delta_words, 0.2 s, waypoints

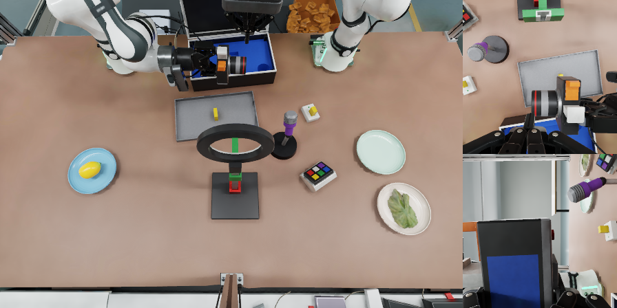R -24 620 550, 100 -2 -7, 2 100 0, 73. L 37 493 516, -4 100 -5, -100 -3 6, 1. Camera 943, -1 94 33, 100 1 0

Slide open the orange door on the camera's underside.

R right 0 close 41 L left 35 down 11 near 7 tipaway 1 ccw 1 tipright 3 close 1
